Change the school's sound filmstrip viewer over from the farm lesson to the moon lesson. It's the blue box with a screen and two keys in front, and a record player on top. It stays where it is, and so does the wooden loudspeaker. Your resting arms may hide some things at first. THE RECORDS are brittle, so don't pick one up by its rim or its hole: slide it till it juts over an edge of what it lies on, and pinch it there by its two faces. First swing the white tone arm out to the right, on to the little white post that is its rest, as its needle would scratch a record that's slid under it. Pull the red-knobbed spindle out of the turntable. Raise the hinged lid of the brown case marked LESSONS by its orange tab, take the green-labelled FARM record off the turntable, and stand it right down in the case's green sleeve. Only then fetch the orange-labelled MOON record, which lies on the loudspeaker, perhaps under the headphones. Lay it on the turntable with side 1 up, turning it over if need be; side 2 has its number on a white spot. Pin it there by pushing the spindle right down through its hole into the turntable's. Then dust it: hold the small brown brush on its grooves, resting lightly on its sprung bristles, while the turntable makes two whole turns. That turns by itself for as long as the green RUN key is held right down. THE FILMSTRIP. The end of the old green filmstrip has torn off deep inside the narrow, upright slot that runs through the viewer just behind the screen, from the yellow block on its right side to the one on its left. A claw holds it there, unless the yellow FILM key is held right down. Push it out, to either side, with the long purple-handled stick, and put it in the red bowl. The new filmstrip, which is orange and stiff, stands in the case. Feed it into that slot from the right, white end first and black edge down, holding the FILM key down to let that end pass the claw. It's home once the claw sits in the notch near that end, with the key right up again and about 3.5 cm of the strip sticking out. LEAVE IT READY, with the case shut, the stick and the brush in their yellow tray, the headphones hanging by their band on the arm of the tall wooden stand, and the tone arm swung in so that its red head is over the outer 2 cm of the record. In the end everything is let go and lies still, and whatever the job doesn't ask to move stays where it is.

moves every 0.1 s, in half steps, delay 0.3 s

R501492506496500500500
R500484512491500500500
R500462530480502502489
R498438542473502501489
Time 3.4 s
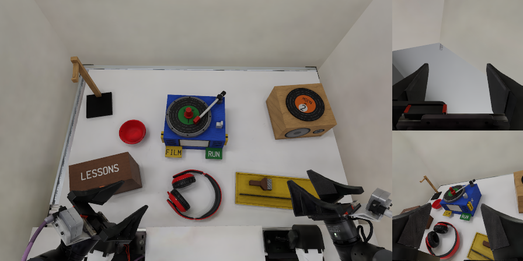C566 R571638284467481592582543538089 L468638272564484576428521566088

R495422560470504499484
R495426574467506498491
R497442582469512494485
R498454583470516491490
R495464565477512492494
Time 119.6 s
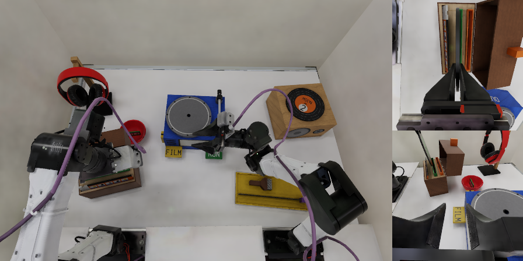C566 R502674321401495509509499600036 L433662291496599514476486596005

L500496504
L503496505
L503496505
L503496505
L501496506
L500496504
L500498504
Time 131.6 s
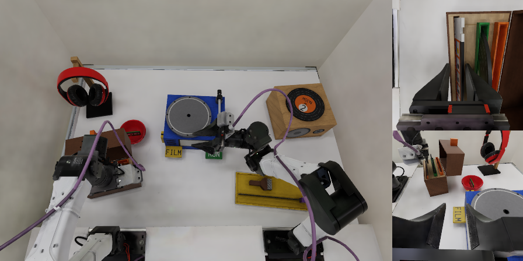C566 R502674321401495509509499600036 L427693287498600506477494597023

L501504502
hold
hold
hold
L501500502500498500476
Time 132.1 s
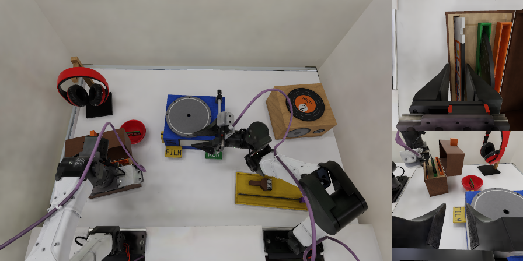C566 R502674321401495509509499600036 L427695287498600506477493597023

L501500502500498500476
L501500502500500500485
hold
hold
hold
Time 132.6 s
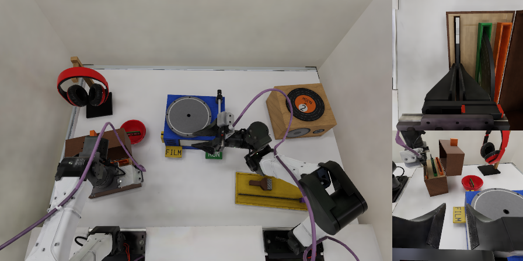C566 R502674321401495509509499600036 L427695287498600506477493597004

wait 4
R504498495491500500500 L501496502
R509496491483502498500 L499490503
R522488478461504499500 L501474502
R533482465440504499500 L501460502
R545472454420508501500 L500434500
R554472454409510500500 L501414497
R556482453400512501500 L507400492508502498496
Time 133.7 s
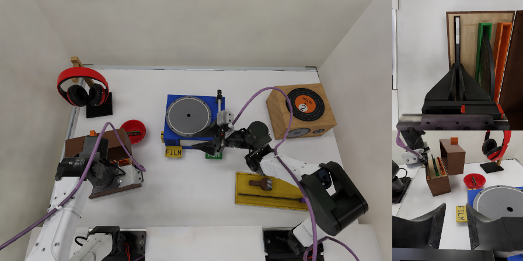C566 R502674320400496509508508599036 L428695287498600506477494597004

R555490451394514502500 L513398474511504496496
R551496449391516501500 L531410465531512490496
R550496450389516502500 L543414462552516483496
R549494452390518504500 L559422474568524474496
R550498454391520506500 L568432487574528468496
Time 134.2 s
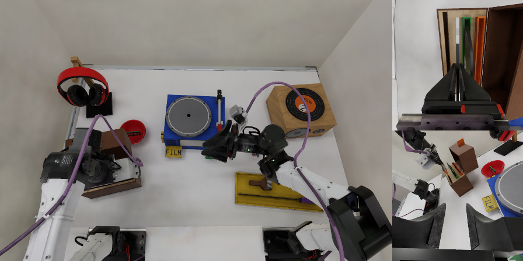C566 R511667311401500514512553584036 L429680290499599516479484596004

R549504457389520507500 L578444514573534466496
R546506459390522508500 L588446536575540465496
R542508465395522508500 L600434561578544464496
R541510466399522508500 L609420572582548462496
R532512475417518507500 L620410584581550460496
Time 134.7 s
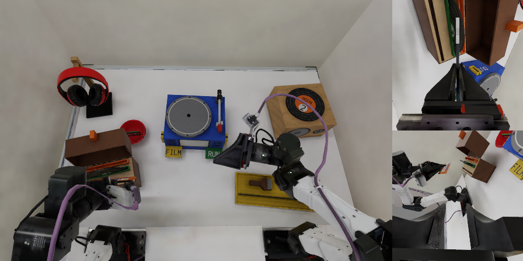C566 R519663302402507520515591539036 L438666284517581556488445583004

R525516484432516506500 L627404592581552460496
R515520494454512503500 L633408591574552461496
R511522499470508500500 L633412586573552462496
R508518502481506499500 L631424576566550466496
R508516502488506500500 L629440568560548469496
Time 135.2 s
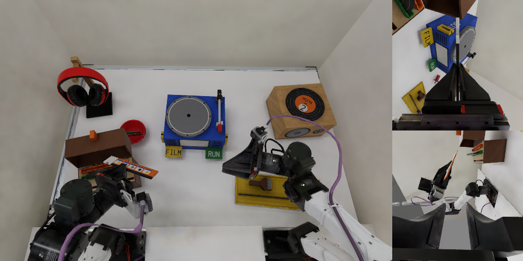C566 R525661296404512525511599493036 L458660296549548572496418558004

R508514502490506499500 L622460551554546470496
R508514502493504499500 L617472538552546471496
R505510502495504498500 L603480521547542474496
R503506501 L592482509545538475496
L574472502542530477496
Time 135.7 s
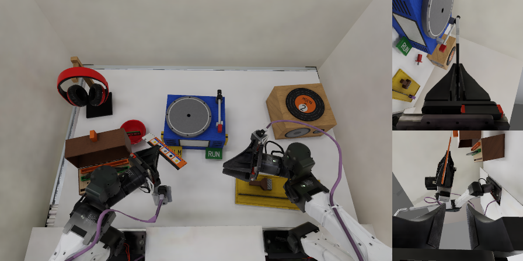C566 R525662296404515526511598484036 L481662309575523562496408539004

L562470500537524477496
L550458504532516480496
L547458511529510482496
L542466513522504486496
L537472518518502488496
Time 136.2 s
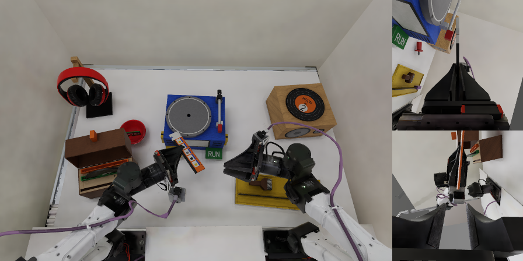C566 R526663297405516527511598482036 L497672312587513548497405531004

L527468519517498489496
L516458521517496489496
L510448517518496488496
L504444516518496488496
L503446514517498489496
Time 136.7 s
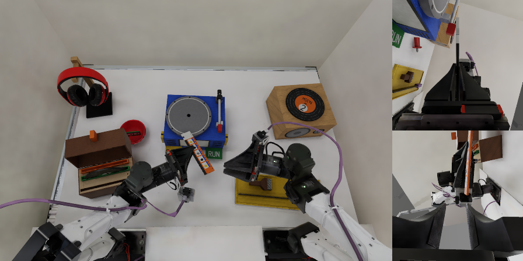C566 R526663297405516527511598481036 L505676313589509544497404528004

L502450512515498490496
L502452512513498490496
L502454512511498491496
L501460511510498494496
L499474507509498495496
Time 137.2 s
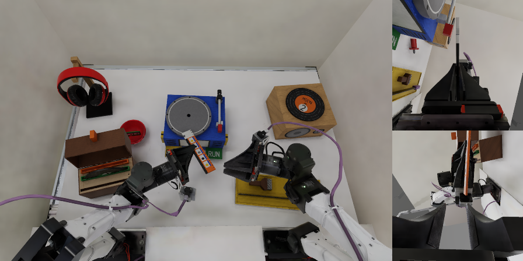C566 R526663297405516527511598481036 L505675313589507545495403525004

L497488504
L498496501
hold
L500504500
L499506498
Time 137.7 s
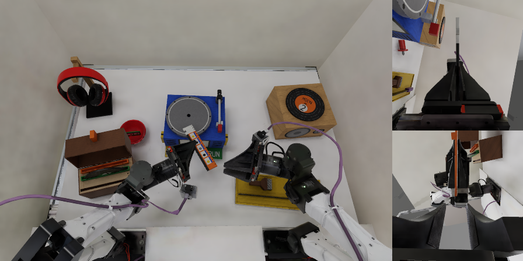C566 R526663297405516527511598481036 L506669315589501545491402520004

L499506498
L499504498
L499506498
L499504498
L499504498
L499506498
R496500500 L499504498
R492500502 L499504498
R481500503 L499504498
R470500508503500501500 L500504500
R462500510 L500504500
R463494516505502502500 L500504500
R473484517508504502500
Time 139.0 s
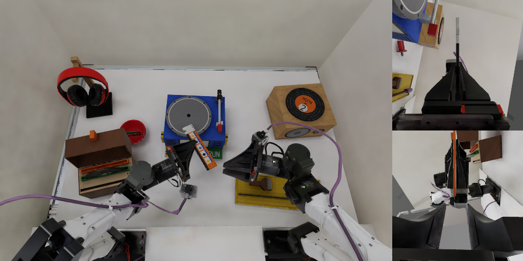C566 R525664296405516527511598481036 L506669315589501546491402519004

R477476520511504503500
R475472521512504505500
R475472521510502506500
R475470521511502508500
R475470521511502508500
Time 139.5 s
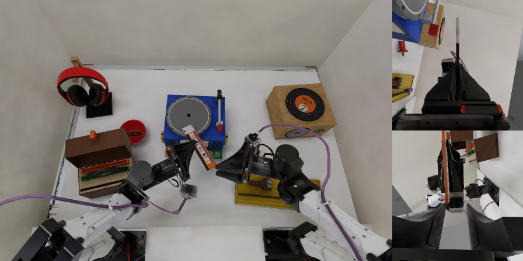C566 R520668296405520526514597478036 L506669315589501546491402519004

R476468518511500508500
R479468516511500508500
R482468517510500506500
R485466515511502508500
R487466514511500508500
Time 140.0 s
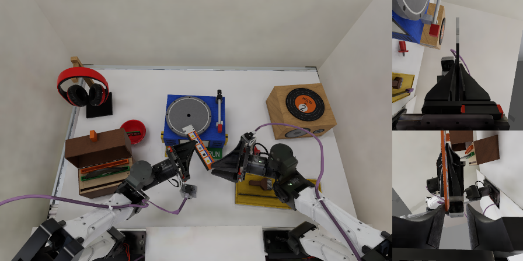C566 R517668297406520526514597478036 L506670315589501546492402520004

R489468513510500506500
R489470513510500506500
R491470512510500506500
R491474509510500506500
R494482506506500503500
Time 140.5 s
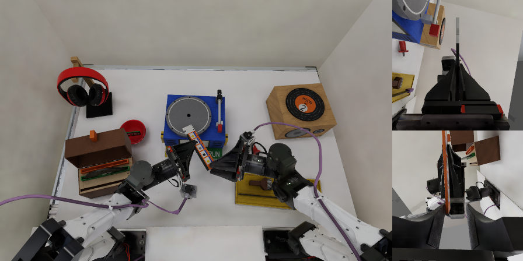C566 R516668298406519527514597479036 L506670315589501546492402520004

R497490502
R499496503
hold
hold
R500502500500500500464
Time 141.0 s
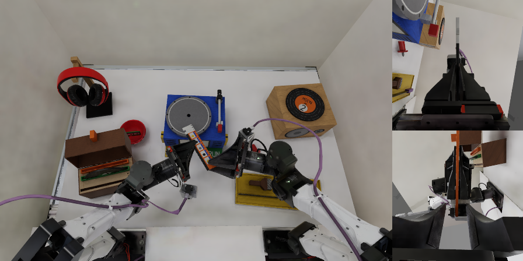C566 R515664299405516527511598483036 L506669315589501546491402519004

R502502499500500500464
R503502501500500500478
L500506500
L500506500
L500506500
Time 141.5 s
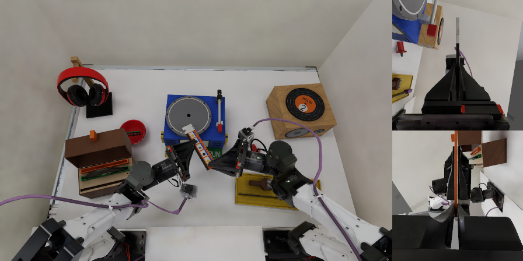C566 R515664299405516527511598483004 L506669315589500546491402519004

L500506500
L500506500
L500506500
L500506500
L500506500
L500504500
L500504500
L500504500
L500504500
L500504500
L499504498
L500504500
L500504500
L500504500498500501524
L500504500498500501524
L500504500498500501521
R499504498
R499504498 L500496500
R499506498 L500494500
R499506498 L500494500
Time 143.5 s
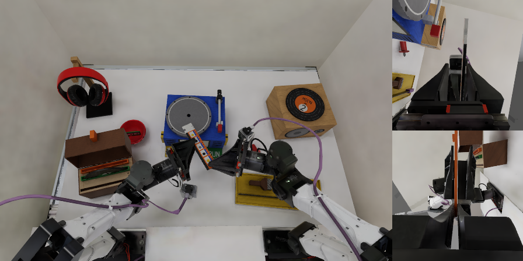C566 R515664299405515527511598485004 L506670315589502546492402520026

R499506498 L500494500
R499504498 L500494500
R499504498 L494494497
R499504498 L487494493
R502504499 L473494485
R500504500 L461492478
L450496475
L447504475
R511502499 L454518482483498498500
R519500497 L461530492469496497500
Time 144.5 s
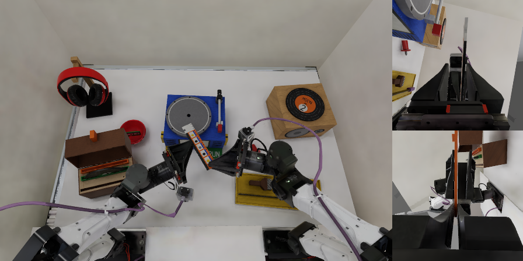C566 R515664299405515527511598485004 L502670313589501547491402519026

R540496494504500495497 L470536512443488493495
R559488495512500493497 L476548527423480490495
R570480514537498477497 L476552536408472487491
R570484527559494463497 L475542541404464484494
R571490545576488444497 L469544538403458485492
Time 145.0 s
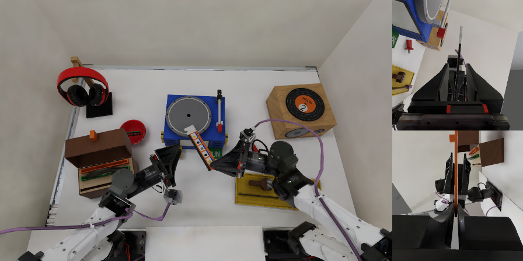C566 R518665299405517528512598482004 L493673311587505550487406532024

R576490554591482433497 L465556531400454485495
R590504551593470425497 L463566523399450487493
R599526543590462418497 L460570515402446488495
R614544533584452417497 L462568510405442489495
R625550522583442415497 L460566506408438491500
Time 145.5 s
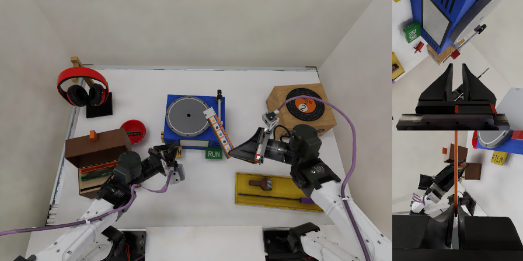C566 R532660309411528537536592518004 L490681317577528558469437571013

R636552518583426419497 L462564505414438493500
R644552516584412424497 L463564504420438496500
R648562516584398433497 L477560508439450497494
R654572513583384440497 L489556513456462499494
R639580515574382452497 L503548521477476499500
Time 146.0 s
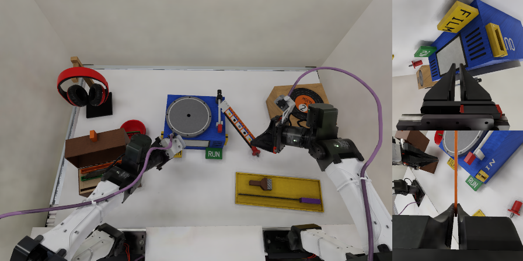C566 R551667318422550537561552560004 L484694319559558556441483579005

R626588517566382463497 L513538532492486498500
R599592523551394469497 L518516536503492496500
R577596528538410474497 L520500539509496495500
R551592526528428476497 L516486532511498496500
R530580520518446479497 L513480527511500496500
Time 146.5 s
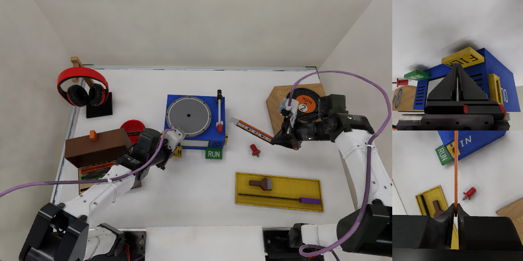C566 R570680323426564522540515590004 L482709319547574548426503568000

R508548510512466484497 L513478523510500497500
R497532511509480491497 L511480519510502497500
R486522512507488496497 L510480517508502498500
R479520507503492498497 L510482515508502498500
R481516499 L510484513506502499500
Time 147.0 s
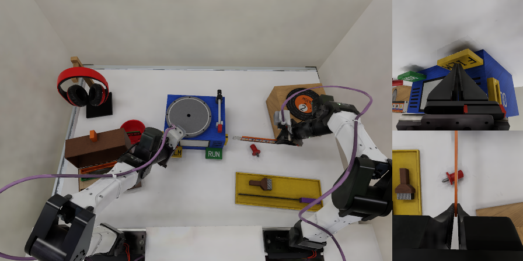C566 R579698329430572506509501600004 L483711321547573550425503566000

R482512492496496500497 L508484514
R487506489494498501497 L506486510
R490504487492500502497 L501494506
R491504484490500503497
R493502483490500503497
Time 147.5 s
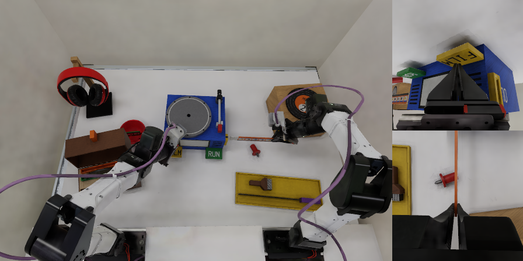C566 R577701332432573506504495600004 L484709323548571551425502567000

R493502483490500503497
R493502483490500503497
R492502486492500502497
R493502488492500502497
R493500488492500502497
R496500489494500501497
R498498492
